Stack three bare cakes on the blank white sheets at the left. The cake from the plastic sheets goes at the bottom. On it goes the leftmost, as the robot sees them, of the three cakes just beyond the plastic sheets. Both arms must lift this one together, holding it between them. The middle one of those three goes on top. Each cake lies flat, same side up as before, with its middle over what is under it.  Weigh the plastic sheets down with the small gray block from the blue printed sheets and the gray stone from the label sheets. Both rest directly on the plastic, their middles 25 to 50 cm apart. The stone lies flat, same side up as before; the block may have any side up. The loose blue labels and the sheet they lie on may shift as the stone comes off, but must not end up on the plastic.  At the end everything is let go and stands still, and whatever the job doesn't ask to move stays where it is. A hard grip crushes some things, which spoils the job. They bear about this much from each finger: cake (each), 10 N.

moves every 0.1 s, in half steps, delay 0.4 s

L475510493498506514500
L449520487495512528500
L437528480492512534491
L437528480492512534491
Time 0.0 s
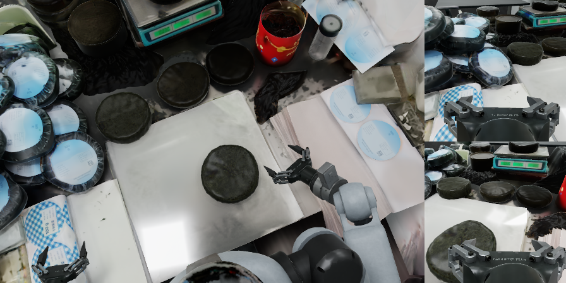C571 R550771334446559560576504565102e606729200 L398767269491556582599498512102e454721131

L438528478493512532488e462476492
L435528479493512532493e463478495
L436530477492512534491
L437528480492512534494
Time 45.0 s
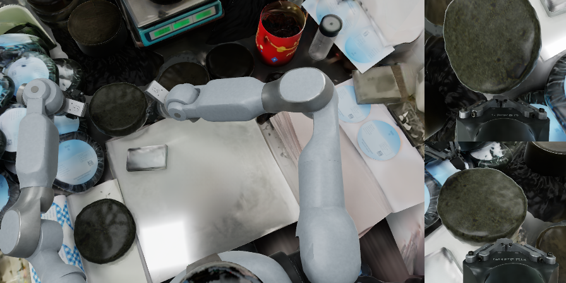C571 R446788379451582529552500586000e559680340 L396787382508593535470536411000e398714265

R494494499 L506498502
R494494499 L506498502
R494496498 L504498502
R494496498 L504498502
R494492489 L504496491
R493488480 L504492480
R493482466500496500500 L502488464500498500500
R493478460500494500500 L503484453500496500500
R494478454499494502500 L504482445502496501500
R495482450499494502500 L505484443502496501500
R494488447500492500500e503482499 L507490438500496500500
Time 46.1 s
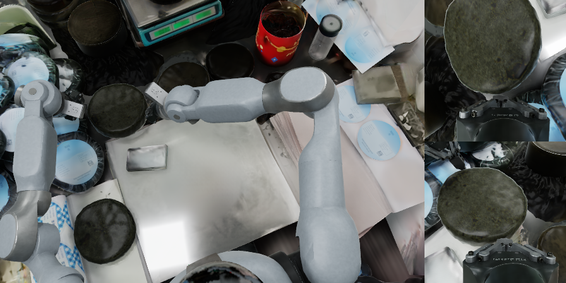C571 R445786377451582529552500586000e559679340 L396785379508593535471536411000e396715262

R492490447500490500500e498482499 L504492434500494500500e459492437
R493496445502490501500 L505496432500494500500e459488433
R492500442502490501500 L503500432502494501500
R494502439500490500500 L506502431500494500500
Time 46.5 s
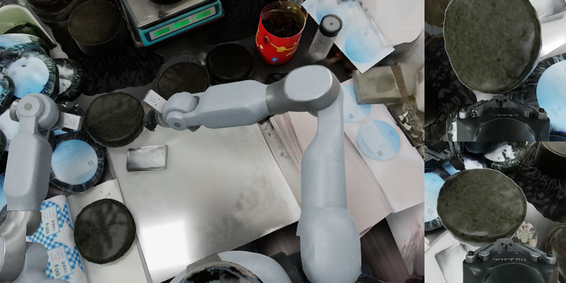C571 R445783368450582527548500588000e561677339 L395782368506593536476536410000e389717250

R493500440500490500500 L506502429500494500500
R493500440500490500500 L506498431500494500500
R492500442500490500500 L506502431500494500500e474480434
R492500442499490502500 L506500431500494500500e474474434
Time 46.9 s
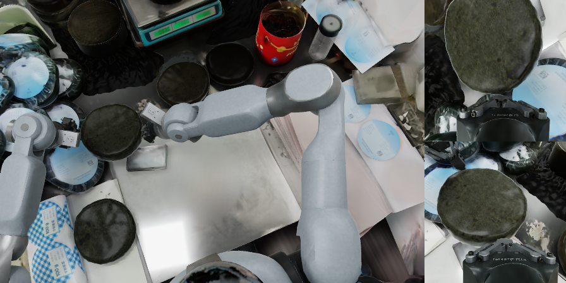C571 R443782357448582524542500591000e561675339 L394781354503593536481536409000e382716237

R490498441499490502500 L505502428500494500500
R493500440500492500500 L506502429500494500500
R492502438500490500500 L505502428500494500500
R490502437500490500500 L504500430500494500500
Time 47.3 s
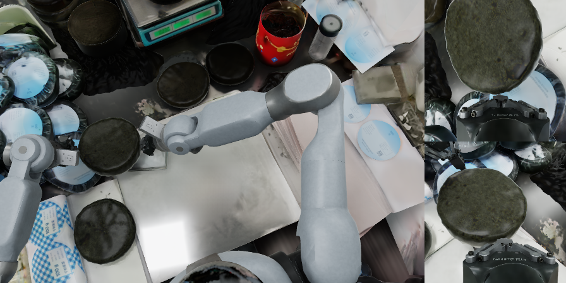C571 R442782346447582521537500593000e560675339 L393781340501593537487536408000e377714224

R491502440500490500500 L506500431500494500500
R490502437497490501500e491516501 L506500431500494500500
R490500437499490502500e491518501 L506500429500494500500
R490500437499490502500 L506502429500494500500
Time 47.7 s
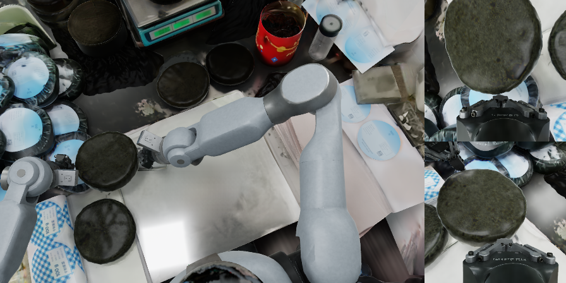C571 R441782335446582518531500595000e559675339 L392781326499593536493536407000e373710210

R491500435498490499500 L506502429500494500500
R490500437500490500500 L506502429500494500500
R490500437499490502500 L506500429500494500500
R490502437497490501500 L506500429500494500500
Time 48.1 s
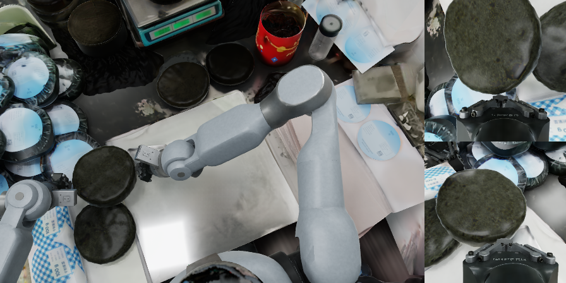C571 R440782324445582515525500597000e556677340 L391781312496593536499536407000e372703197

R489500439500490500500 L506500431500494500500
R490500437500490500500e483526499 L506504429498494499500
R489500434497490501500e485532500 L507504427498494499500
R490502437497490501500 L507504427498494499500
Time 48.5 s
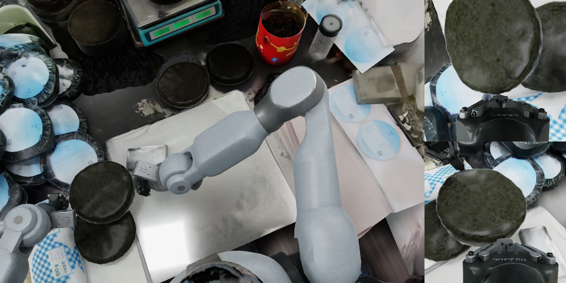C571 R438782313444582511519500598000e553678340 L391781297494593537504537407000e372692185

R489500439499490502500 L506504429498494499500
R491506444499492502500 L507508438498496499500
R493510451499494502500 L508512447498496499500
R495518461e486538496 L508520462e508460497
